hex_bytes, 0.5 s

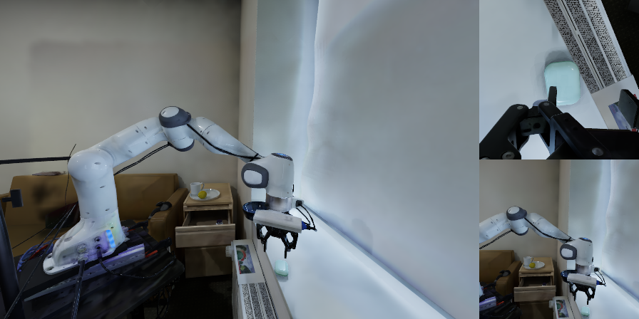R 131 394 497, -2 100 -1, -92 -2 40, 67. Camera 702, 0 13 99, 100 -2 0

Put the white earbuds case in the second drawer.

7F77F281C7F681E7F63CB
